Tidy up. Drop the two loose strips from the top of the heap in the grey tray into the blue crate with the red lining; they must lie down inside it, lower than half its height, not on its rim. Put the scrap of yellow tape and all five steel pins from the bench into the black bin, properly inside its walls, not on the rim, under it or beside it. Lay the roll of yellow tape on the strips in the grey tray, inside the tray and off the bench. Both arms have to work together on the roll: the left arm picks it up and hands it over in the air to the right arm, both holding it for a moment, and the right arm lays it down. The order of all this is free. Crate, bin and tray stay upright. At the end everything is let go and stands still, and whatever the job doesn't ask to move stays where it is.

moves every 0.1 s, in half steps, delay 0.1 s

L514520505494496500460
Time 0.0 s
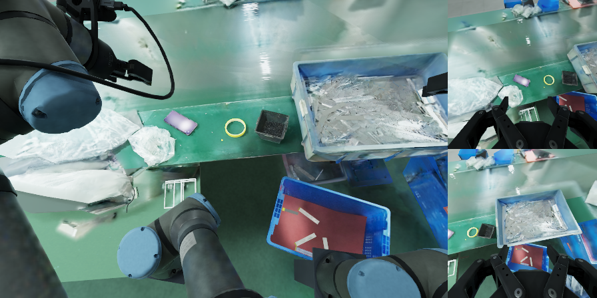C562 R608589326509587549599499484088 L439592349508588547598500483087

L528542514489492497460
L555582526479484496460
L568604533472480495460
L584622537467476496469
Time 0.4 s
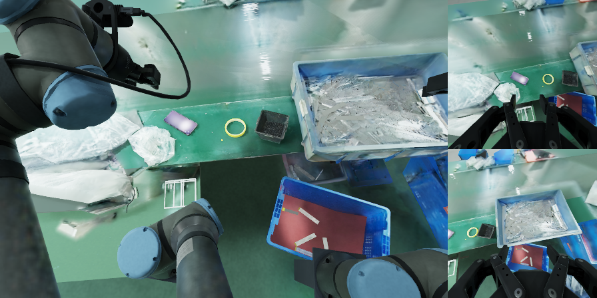C562 R608589326509587549599499484088 L445601352507591540599498489052

L584622537466476495481
L585624539466474495494
L584624537466474495500
L584622540467474496500
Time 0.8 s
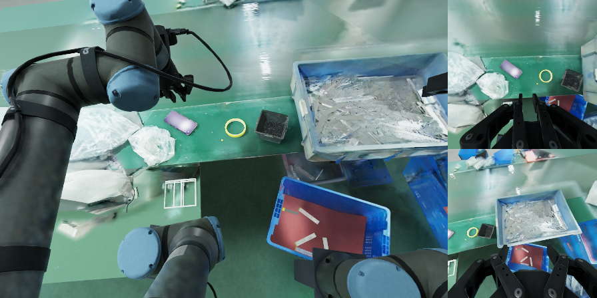C562 R608589326509587549599499484088 L460623359505598521600494505026

L585622539469476495500
L584622540469476495500
L585622539466476495500
L581624537466474495500
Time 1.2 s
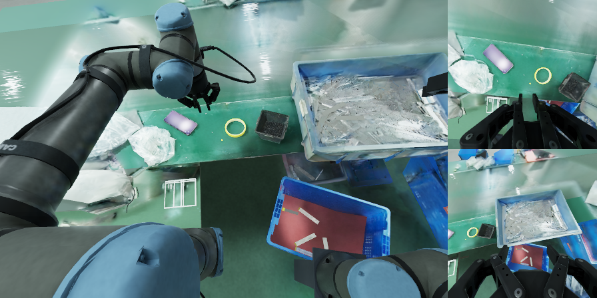C562 R608589326509587549599499484088 L476645365506600501597494522026

L578628534466474495500
L557634525467474496500
L541636518467476496500
L518610507474482495500
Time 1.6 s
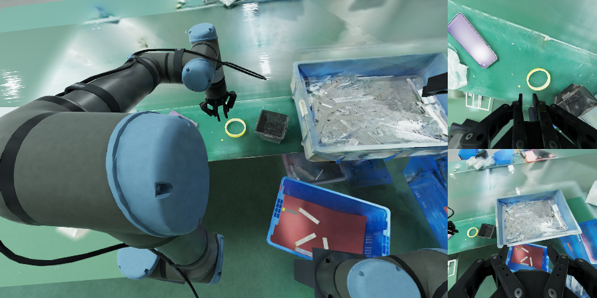C562 R608589326509587549599499484088 L488669371510598481592498538026

L510582504482486496500
L500538503491494497500
L499518501
hold
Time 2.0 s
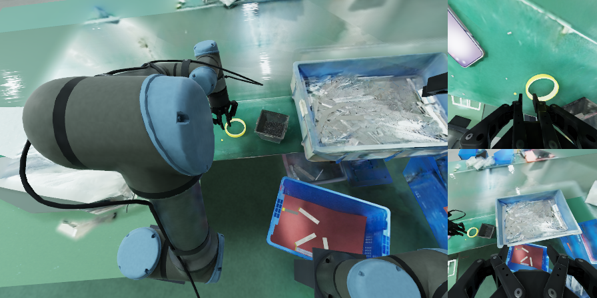C562 R608589326509587549599499484088 L490682371514595472589500545026

hold
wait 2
L503512497
L507526493
L507536493
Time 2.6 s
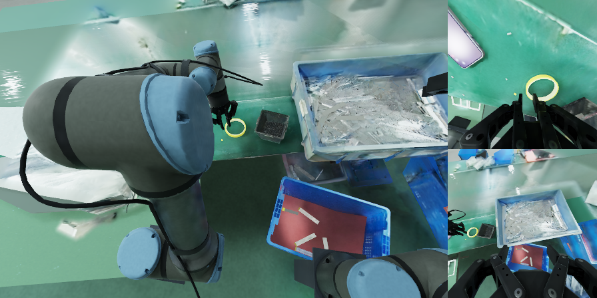C562 R608589326509587549599499484088 L490683371514595472589500545026

L506536494
L503532497
L503532497
L501520499500500500474
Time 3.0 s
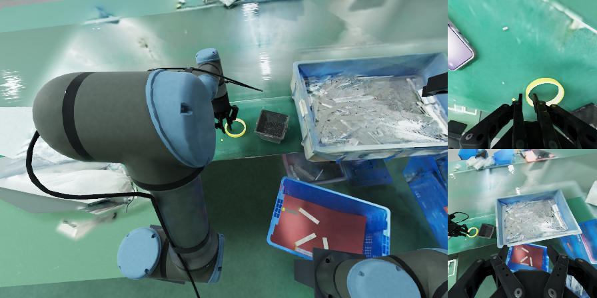C562 R608589326509587549599499484088 L490689370514595472589500545026

L501510499500500500474
L501500499500500500475
L501500499500500500490
L501500499500500500493
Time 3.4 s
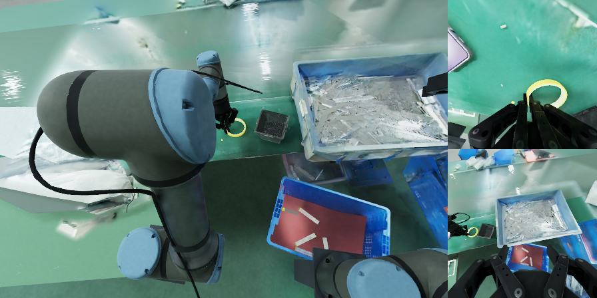C562 R608589326509587549599499484088 L491691370514595472589500545007

L501500499500500500493
R493510521501494501460 L500474500500500500493
R486522543503488500460 L500448500500498500493
R480538572504478501460 L504400501501496501493
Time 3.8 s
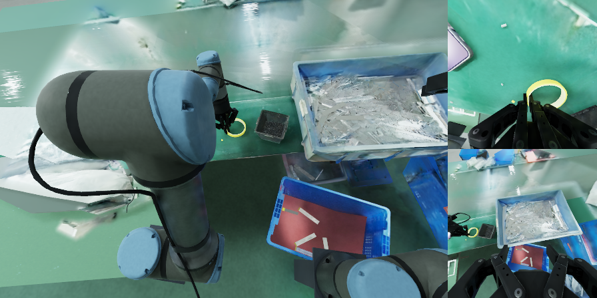C562 R607590328508586550599499486077 L491689370514595472589500545007

R476544582504474501461 L507372504501494501493
R474550592506472503477 L526352508501492501493
R471550592506472503484 L541354512501492499493
R473550594506472503500 L575370520501492499493
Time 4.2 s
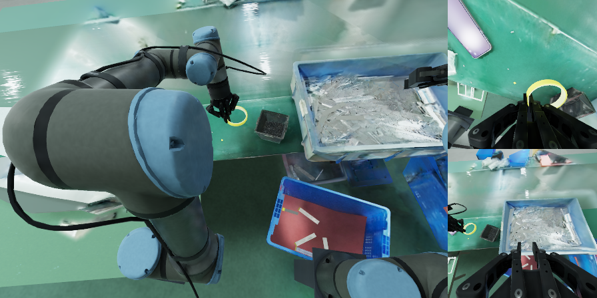C562 R603598342499585553600501501029 L493667371515595473587501549007

R473548594504472501500 L595386529501492499493
R474548592506474500500 L623418534500492500493
R473548591506474500500 L632442537500492500493
R473546591507472501500 L643468536499492501493
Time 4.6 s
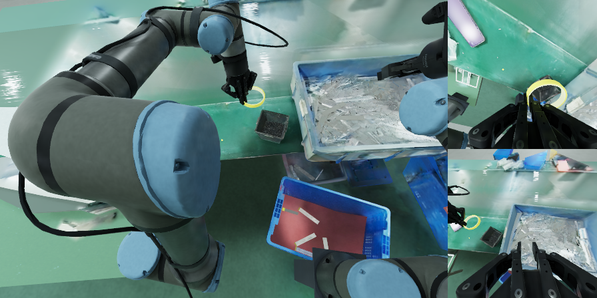C562 R598607359489583555598501518029 L511648376517595474585500553007

R473548594506472503500 L645476538500492500493
R473548594506472503500 L648486538500494500493
R473548594506472503500 L646486539500494500493
R471552589507472501500 L645488538499494501493
